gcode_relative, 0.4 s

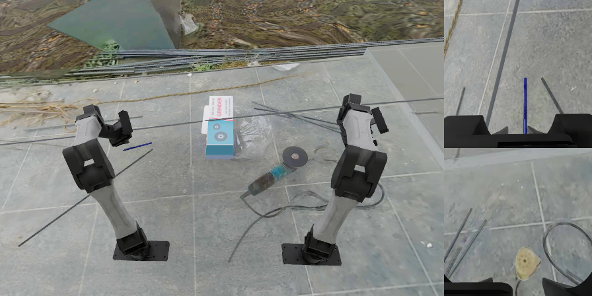R 384 -497 135, 7 -65 -75, -100 -2 -7, 74. L 449 453 77, 46 -42 -78, -88 -35 -33, 29. Camera -198 -22 946, 57 4 -82, 3 -100 -3

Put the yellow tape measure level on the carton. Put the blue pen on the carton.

T1 G91 G1 X6.2 Y-13.3 Z-27.1 A0.1 B0.2 C-5.0 S74.0
T2 G91 G1 X5.5 Y2.4 Z-8.7 A0.1 B0.1 C-0.4 S28.8
